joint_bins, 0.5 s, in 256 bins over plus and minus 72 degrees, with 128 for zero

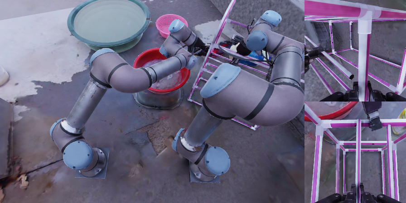R joints 57 -80 92 -98 -83 86, 539 -466 395, 0 13 -99, 88 -47 -6, 8. L joints 45 -38 56 -148 -126 -40, 636 -358 371, -4 -79 -61, 29 58 -76, 16. Camera -123 -11 1128, 48 0 -88, 3 -100 2

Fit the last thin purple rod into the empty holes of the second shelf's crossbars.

127 128 130 126 128 126 1 128 128 128 128 128 128 0
